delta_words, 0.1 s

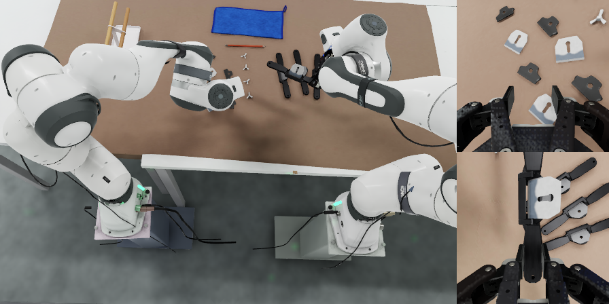R 298 964 652, -17 97 18, 45 -9 89, 24. L -51 1059 663, -11 83 55, 88 34 -33, 53. Camera 1114, 1 93 37, 100 -1 0

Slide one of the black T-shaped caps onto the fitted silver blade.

R right 0 tipaway 0 close 23 L up 9 away 5 tipaway 2 tipright 1 open 1
